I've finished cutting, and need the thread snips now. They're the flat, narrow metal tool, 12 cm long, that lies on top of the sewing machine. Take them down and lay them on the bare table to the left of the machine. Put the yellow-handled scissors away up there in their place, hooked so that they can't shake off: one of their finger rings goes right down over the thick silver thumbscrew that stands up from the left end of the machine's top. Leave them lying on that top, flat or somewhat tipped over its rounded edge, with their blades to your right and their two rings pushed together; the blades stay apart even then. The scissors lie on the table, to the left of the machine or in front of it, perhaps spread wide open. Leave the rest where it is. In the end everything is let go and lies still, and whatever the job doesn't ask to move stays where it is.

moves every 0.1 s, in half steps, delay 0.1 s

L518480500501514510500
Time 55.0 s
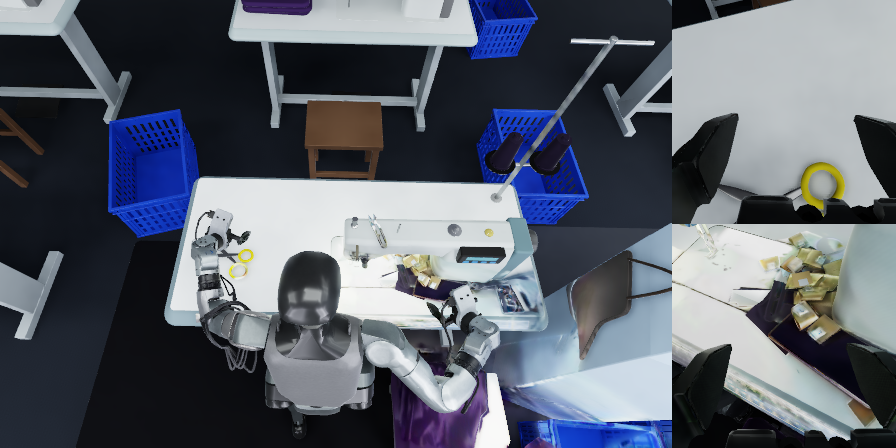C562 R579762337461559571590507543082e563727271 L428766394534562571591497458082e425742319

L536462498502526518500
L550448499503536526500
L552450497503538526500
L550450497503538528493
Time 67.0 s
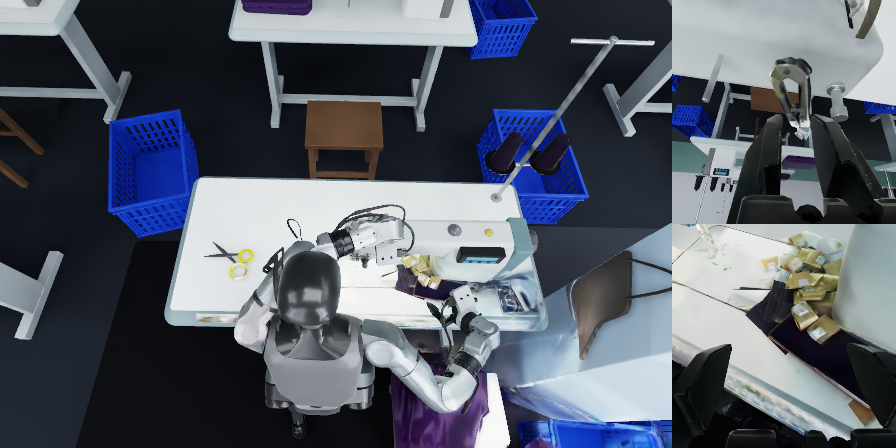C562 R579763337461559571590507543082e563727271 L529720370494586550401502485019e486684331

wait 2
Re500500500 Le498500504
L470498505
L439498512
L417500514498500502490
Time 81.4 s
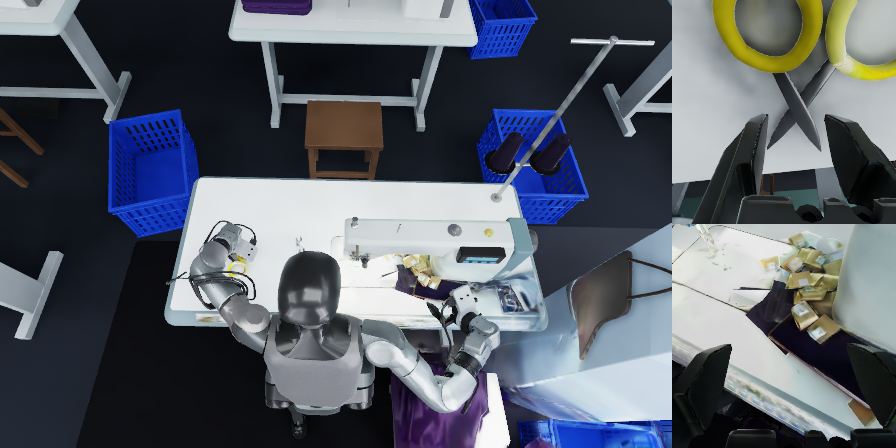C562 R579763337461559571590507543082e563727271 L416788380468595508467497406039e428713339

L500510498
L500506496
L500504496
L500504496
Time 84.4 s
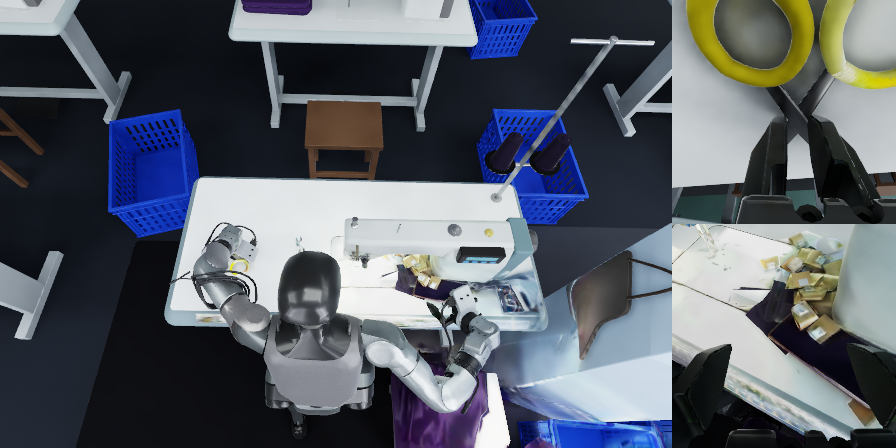C562 R579763337461559571590507543082e563727271 L415790381469594509469499405014e428715340

L502504496
L502504496
L502492496
L500482496498502498490
L502462500
L499442506
L499456506
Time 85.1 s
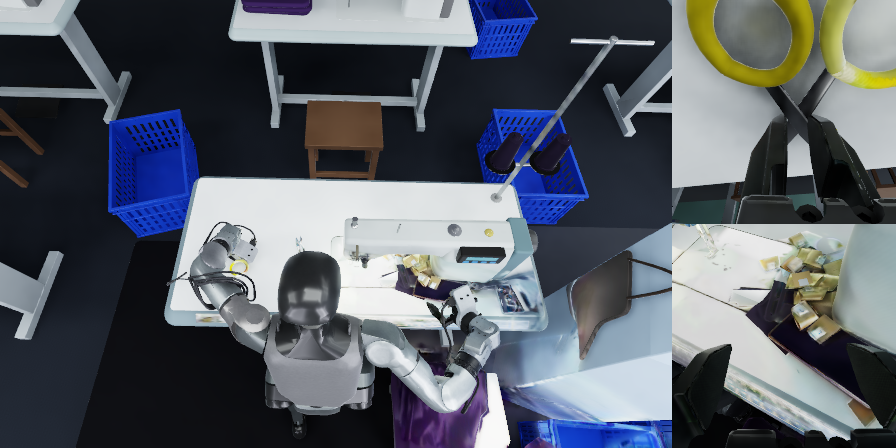C562 R579763337461559571590507543082e563727271 L416785380471595508468498405014e427713339

L500478504
L498492504
L499490506
L497490508
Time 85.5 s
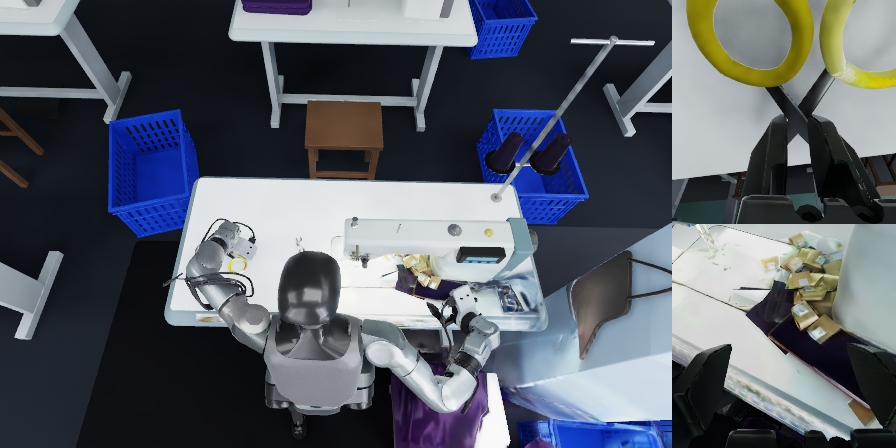C562 R579763337461559571590507543082e563727271 L416784379471595507468497405014e426710338

L497490508
L497492506
L497494506
L498498504
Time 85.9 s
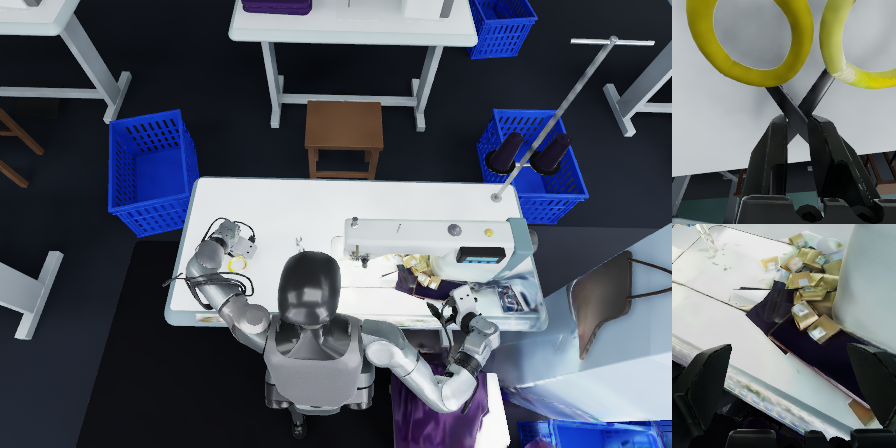C562 R579763337461559571590507543082e563727271 L416782380470595508468498405014e426710338

hold
hold
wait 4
L512480499500516500490
L524460498500532500490
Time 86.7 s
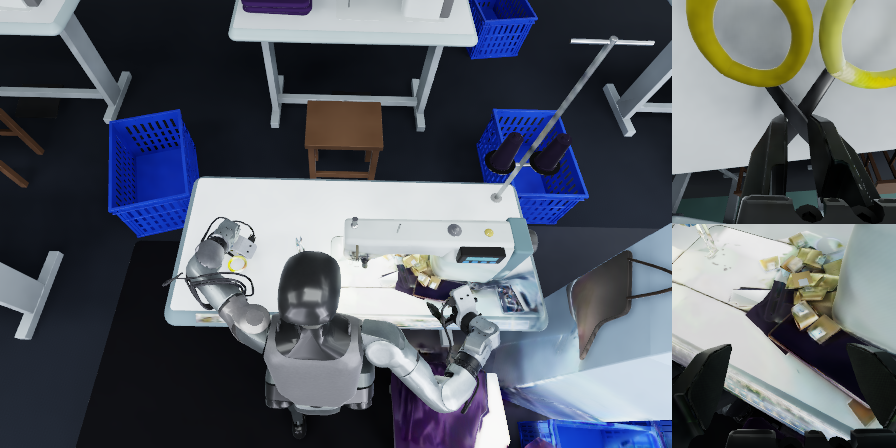C562 R579763337461559571590507543082e563727271 L416781381470595509466499406014e426708337

L534446495498546500490
L537452488496550502490
L537452488496550502490
L539452490496550500490
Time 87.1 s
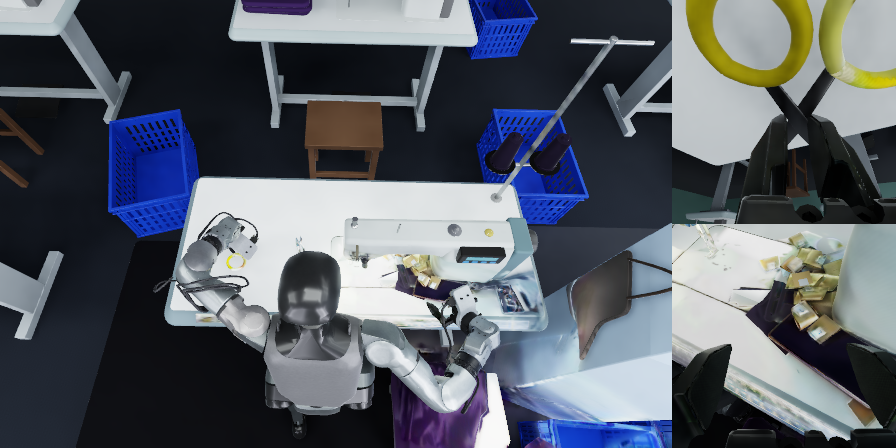C562 R579763337461559571590507543082e563727271 L421771381473595518443500418014e423702333

L539450490496550500490
L539450492496550500490
L539450492496550500490
L540448494496550500490
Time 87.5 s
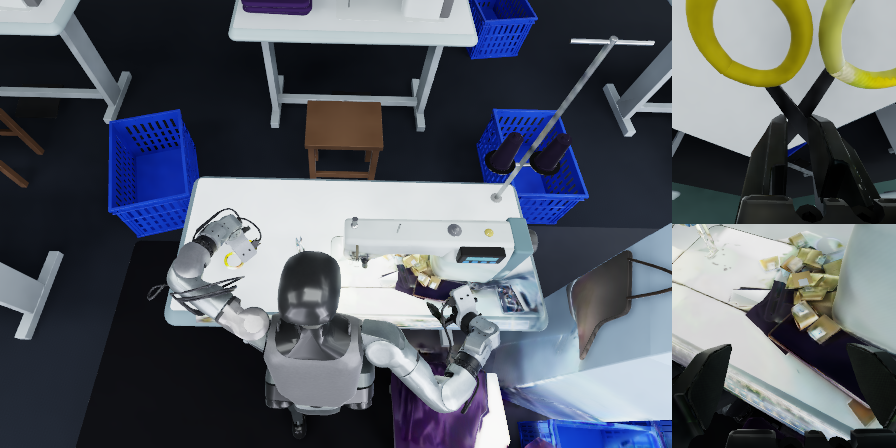C562 R579763337461559571590507543082e563727271 L427761380479595524422499437014e421698329

L542446494498550500490
L542446494498550500490
L540446494498550500490
L537446492498550500490
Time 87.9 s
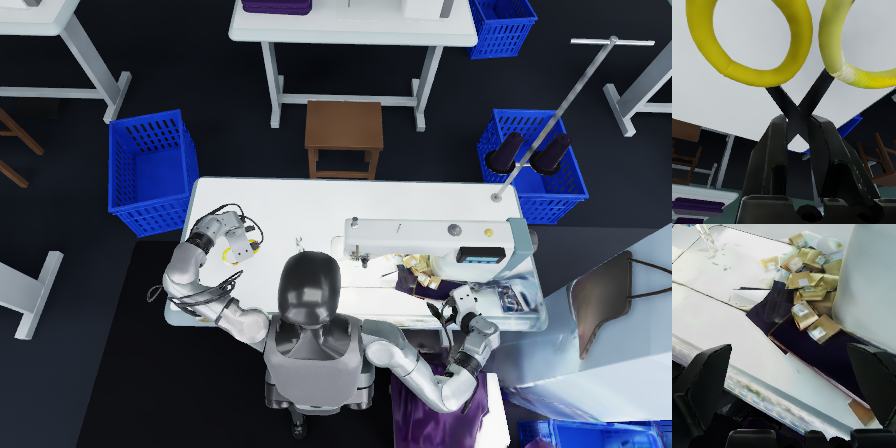C562 R579763337461559571590507543082e563727271 L433751379487595529407499462014e420694327

L538444494498550500490
L540444494498550500490
L540444496498550500490e511492511
L540444494500548498490e513492515
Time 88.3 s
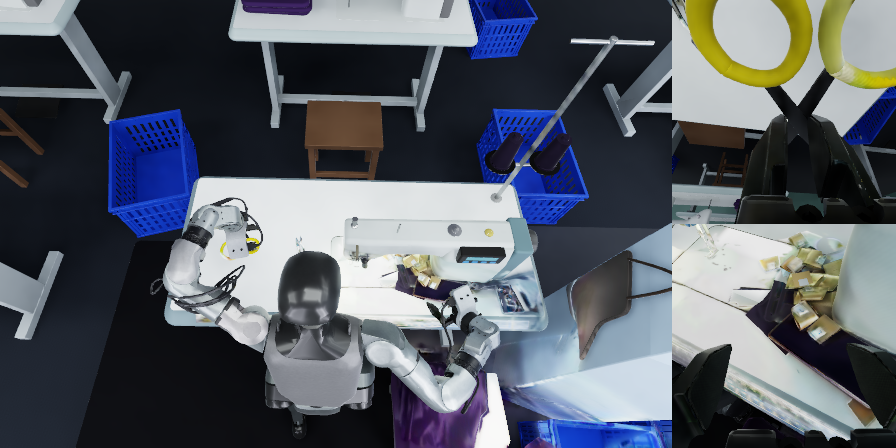C562 R579763337461559571590507543082e563727271 L439741378496595531400498490014e422692327

L542440496500550498490
L538438496500548498490
L538440494500548498490
L535442493500548498490
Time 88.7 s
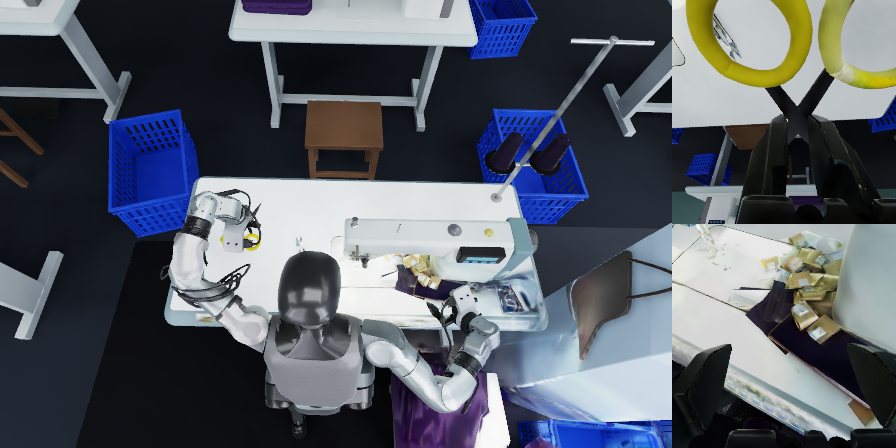C562 R579763337461559571590507543082e563727271 L445731378505595530402499519014e427687330

L541444492500548500490
L529452493499544506490
L529472489495540507490
L537470492499542506490
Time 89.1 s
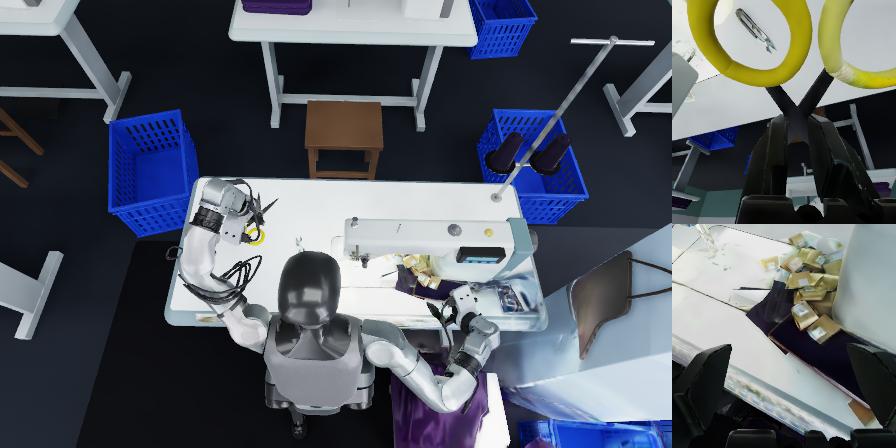C562 R579763337461559571590507543082e563727271 L453721377516595528412501547014e434679330

L558472492502542504490
L572476493506542503490
L560484492506532501490e527476491
L564494492506528499490e527478493
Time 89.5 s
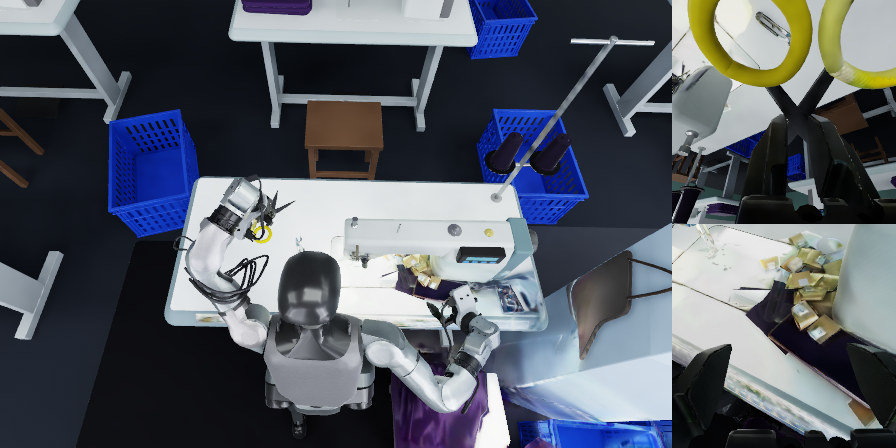C562 R579763337461559571590507543082e563727271 L464716376521594527425498566014e439676331

L571506489504524500490
L579512488502526500490
L583508486504526498490
L585508488504526498490
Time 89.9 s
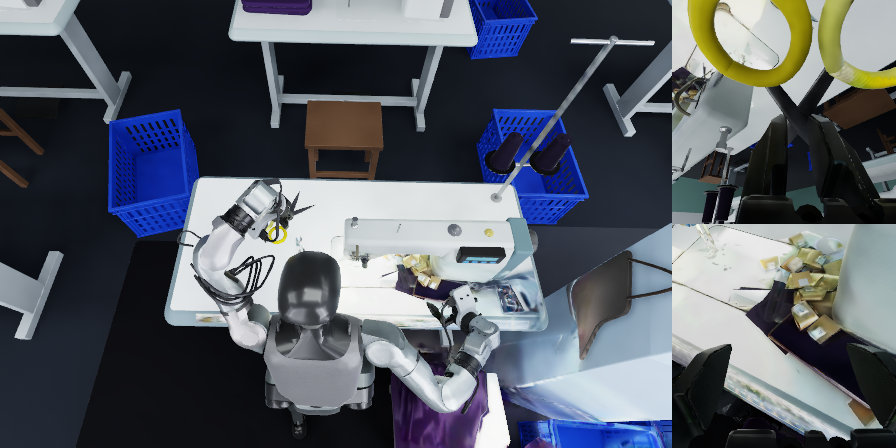C562 R579763337461559571590507543082e563727271 L476716374525593526436495577014e444673331

L585508488504526498490
L585508488506526497490
L583506490506524495490
L583506490506524495490
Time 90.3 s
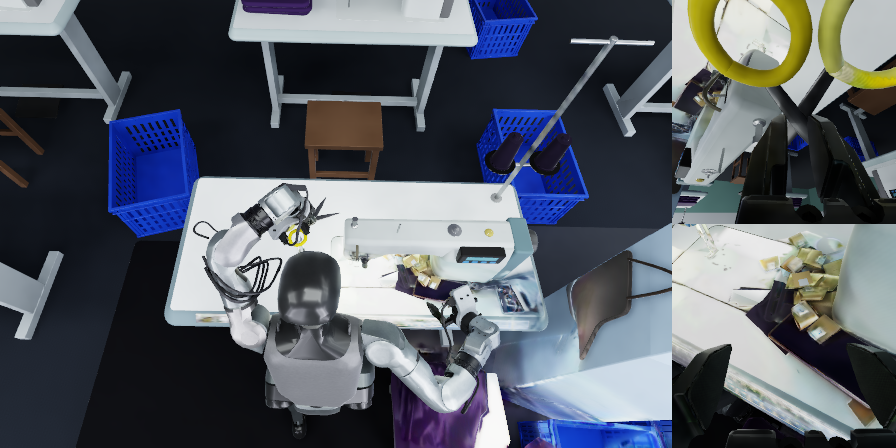C562 R579763337461559571590507543082e563727271 L491718372529592525450492586014e452673333

L584504492506524495490
L584504492506524495490
L582502492506522495490
L580502496508522495490
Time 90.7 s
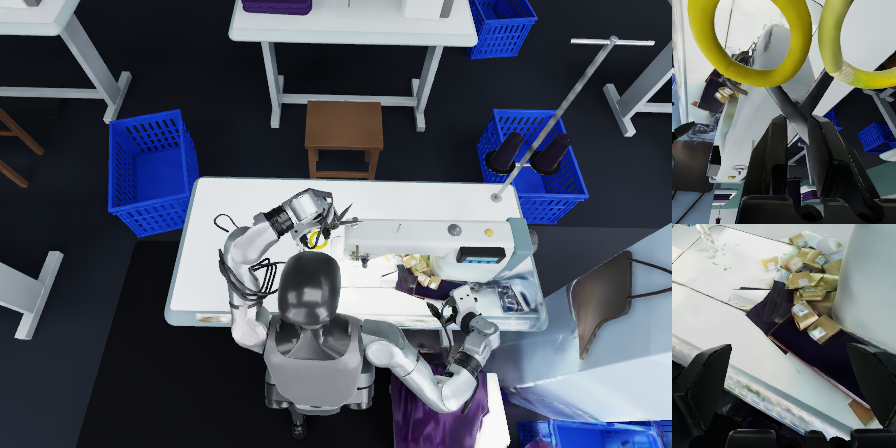C562 R579763337461559571590507543082e563727271 L506719369533591523464490593014e461673334

L578502496508522495490
L572500499506520495490
L548498501504514498490
L539496504506510497490
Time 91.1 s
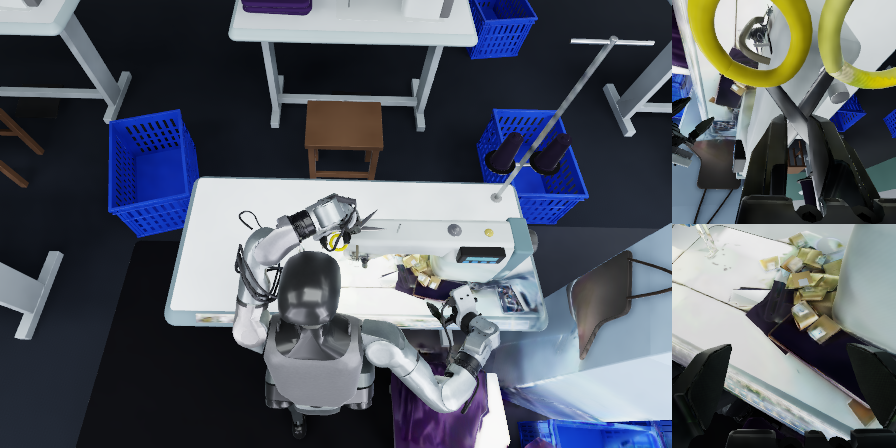C562 R579763337461559571590507543082e563727271 L519720367538590520477488597014e470675334

L533498505506508497490
L534500503504510498490
L529498505504508498490
L521498508504504498490
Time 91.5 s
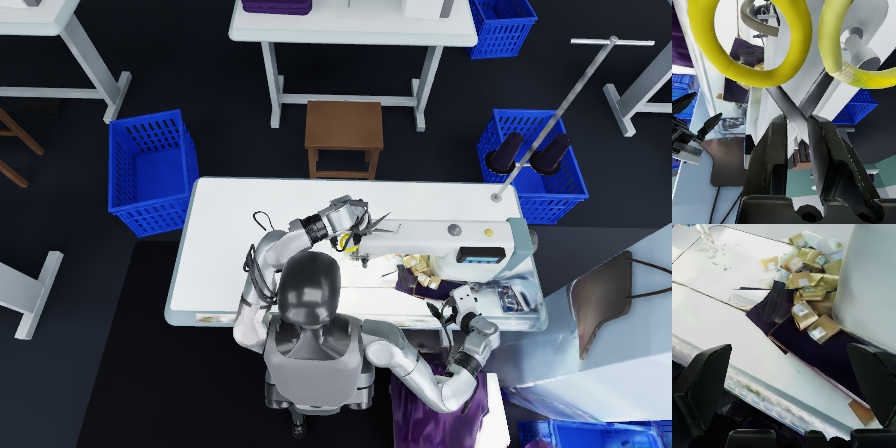C562 R579763337461559571590507543082e563727271 L526720366540590519484486598014e475676333

L515500509504502500490
L513500509502502500490
Re500500500 L505500510e508506501
L503498510502500500490
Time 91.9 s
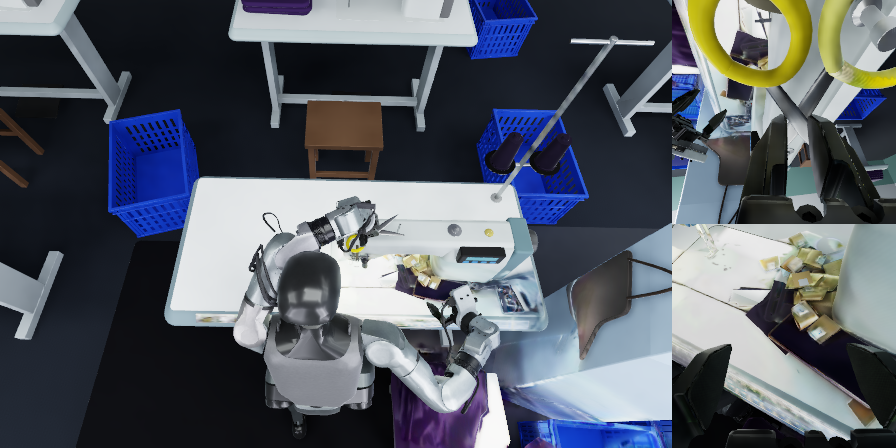C562 R579763337461559571590507543082e563727271 L529720366540589519487486598014e478678333

Re500500500 L501498508e500504504
L507498507502500500490
L507500507502502498490
L503500508
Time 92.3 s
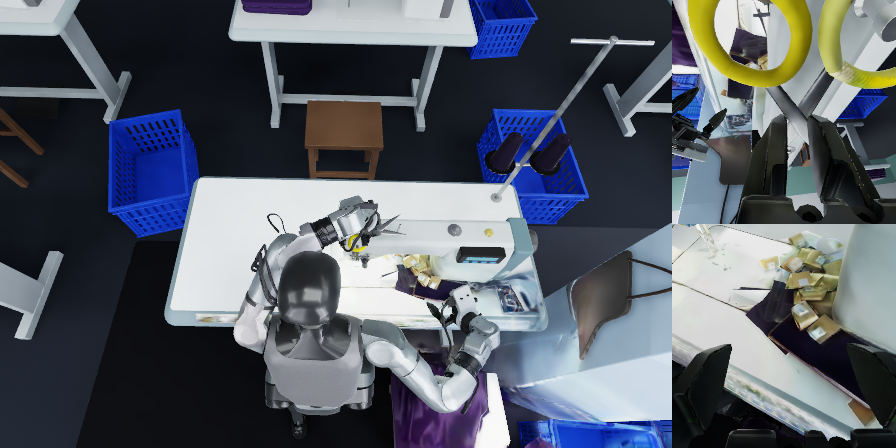C562 R579763337461559571590507543082e563727271 L531721366541589518488485598014e479679333

L499498508
L497500508
L497500508
L497500506
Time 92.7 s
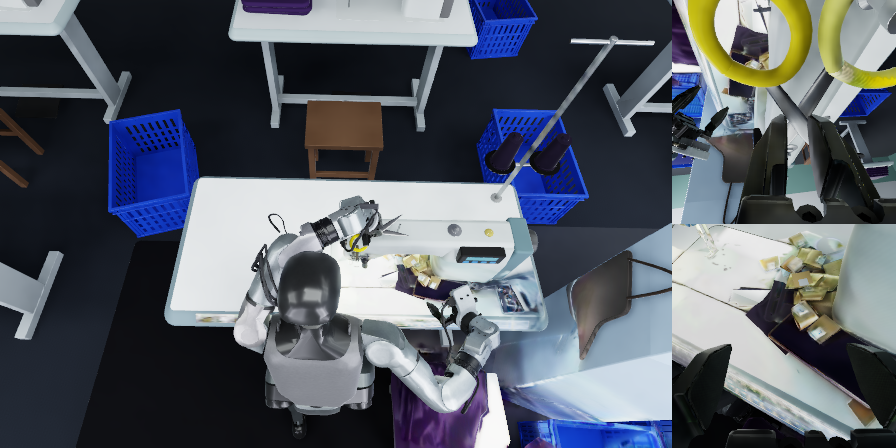C562 R579763337461559571590507543082e563727271 L531720366542589518489485598014e479679333

L497500506
L496500504
L498500504
hold
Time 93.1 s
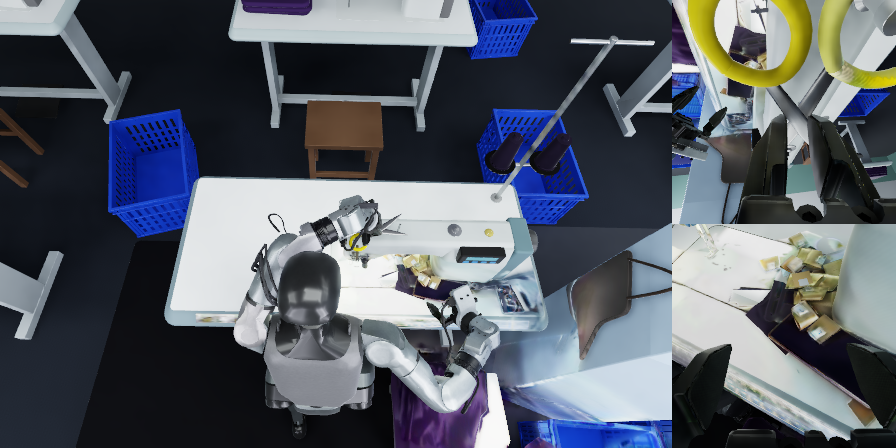C562 R579763337461559571590507543082e563727271 L531720367542589519488485598014e479679333

hold
hold
hold
L502504504500504502490
L503508508502508504490
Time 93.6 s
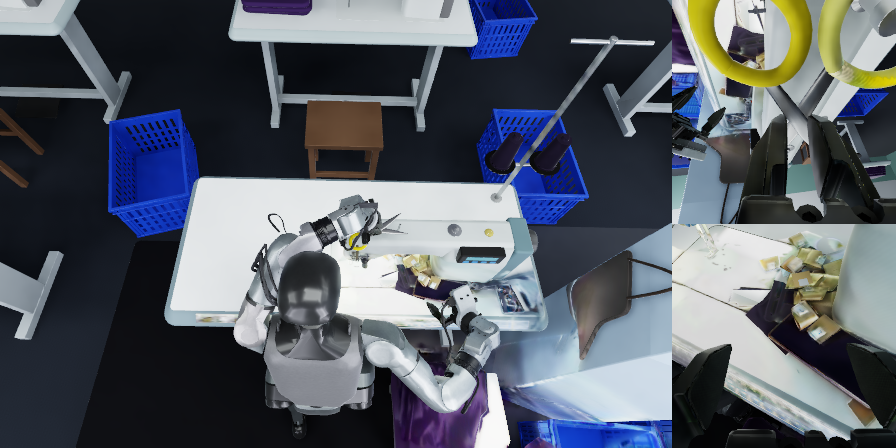C562 R579763337461559571590507543082e563727271 L531721367541589519488484598014e480679333

L503508512502508502490
L501508512502508502490
L503508512500508502490
L503508510500506504490
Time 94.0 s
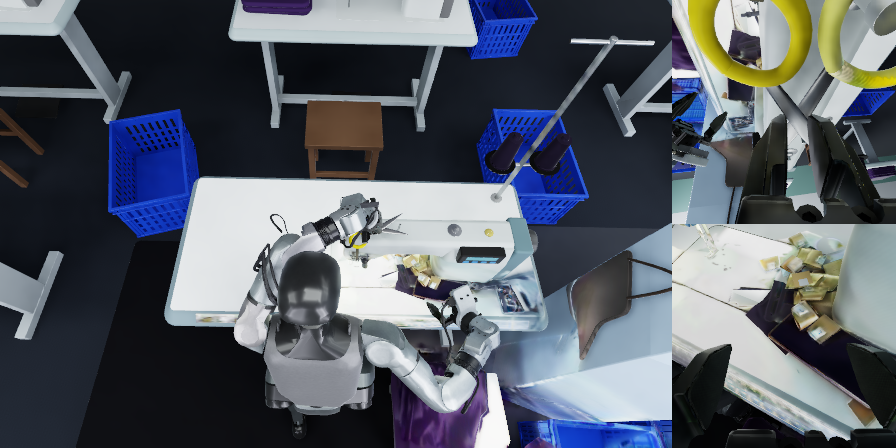C562 R579763337461559571590507543082e563727271 L531723369541590517494484599014e481681334

L501508508500504502490
L499510506498502502490
L498512504496502502490
L501512506494500505490
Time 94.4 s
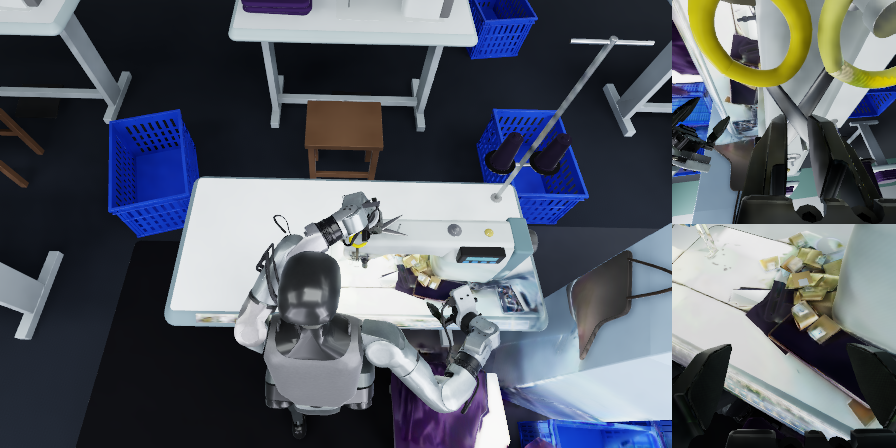C562 R579763337461559571590507543082e563727271 L531725369540591514497486599014e483684334

L501512506494500505490
L499508508
L497508506498498502490
L496510504494498503490
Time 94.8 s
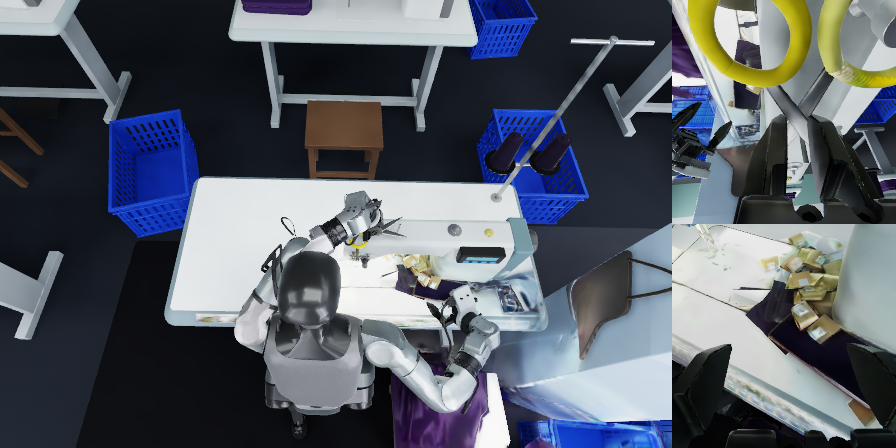C562 R579763337461559571590507543082e563727271 L532727369538592511497489599014e486687334

L497510506496498502490
L497508508496498502490
L499510506496500504490
L499510506496498504490
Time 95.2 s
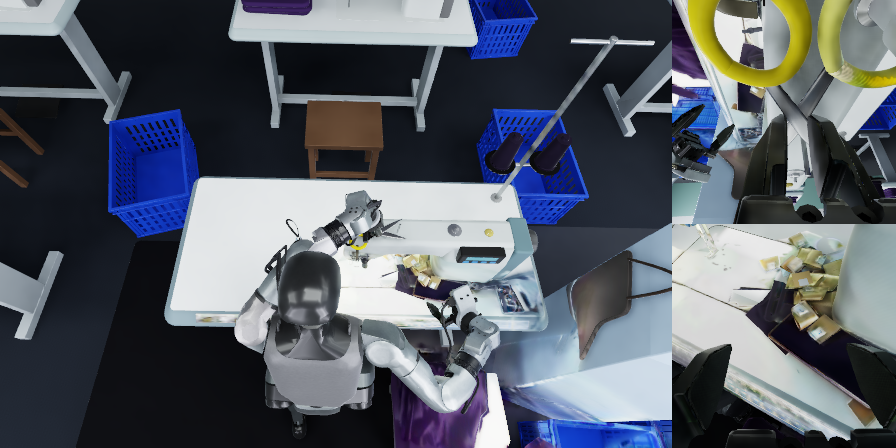C562 R579763337461559571590507543082e563727271 L532731369536593506498494600014e488691334

L495504511
L495506511498498502490
L497508506
L498508504
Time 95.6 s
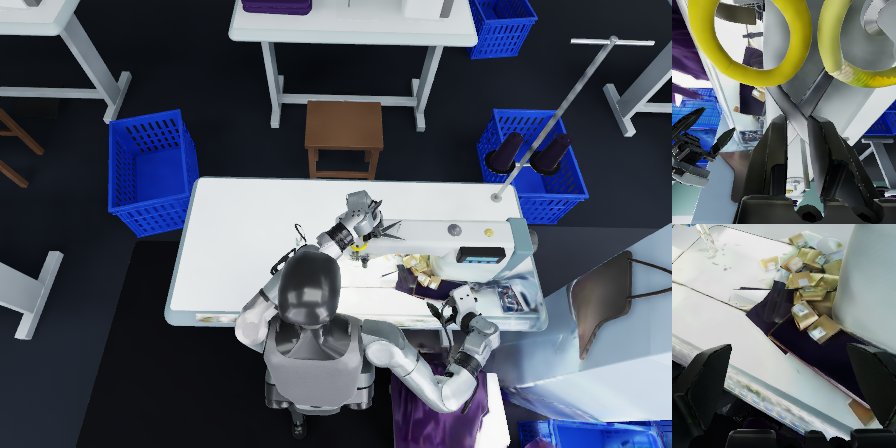C562 R579763337461559571590507543082e563727271 L532733370536593504497496600014e491696334

L499508506
L498506504
L498502504
hold
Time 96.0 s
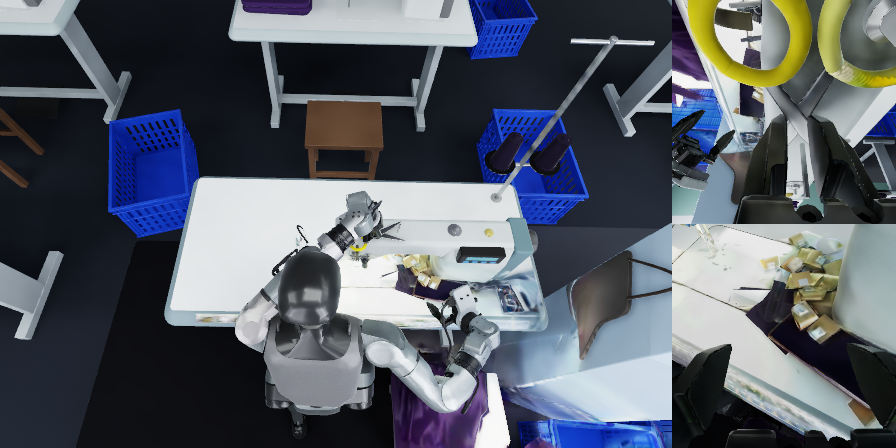C562 R579763337461559571590507543082e563727271 L532733370536593504497496600014e491697334

hold
L498502502500500502515
L498502502500500502515
L498500502500500502512
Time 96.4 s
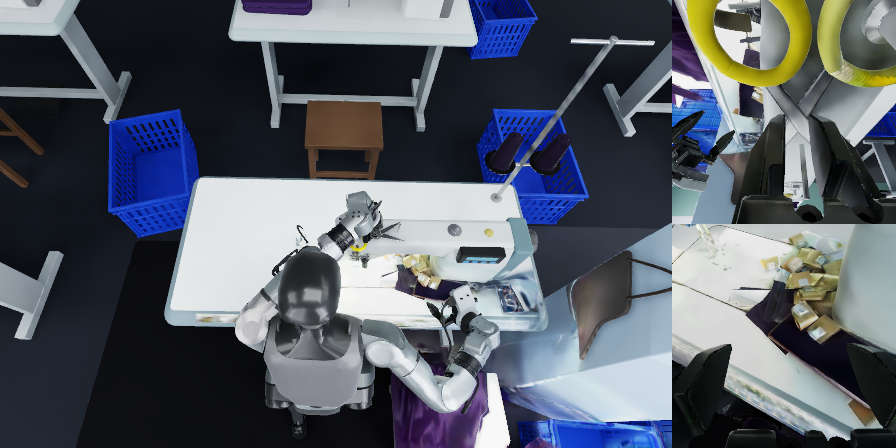C562 R579763337461559571590507543082e563727271 L532734370535593505497496600026e491697334

L500498502
hold
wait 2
L492472499504500498500
L484446498508500495500
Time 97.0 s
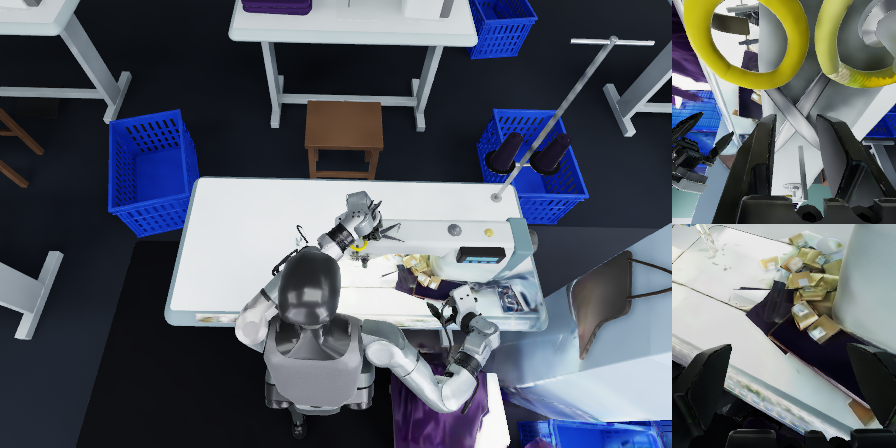C562 R579763337461559571590507543082e563727271 L531732371535593506497495600027e489694334

L477430494508500495500
L482438476502504496500
L469464475498506498507
L439470488500502498507
